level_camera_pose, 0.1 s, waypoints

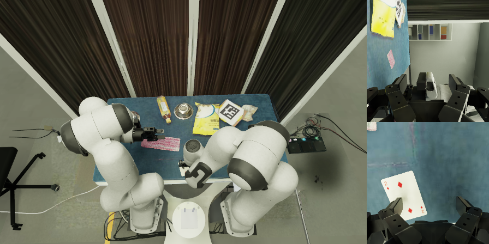R 45 1165 331, 1 100 -1, 100 -1 0, 85. L -120 1002 470, 100 0 2, 0 -100 0, 68. Camera 1189, 0 88 48, 100 0 0
R511791333501600499600499500085 L470750367600500502500400500068

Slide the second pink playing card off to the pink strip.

R510796335500600500600500502085
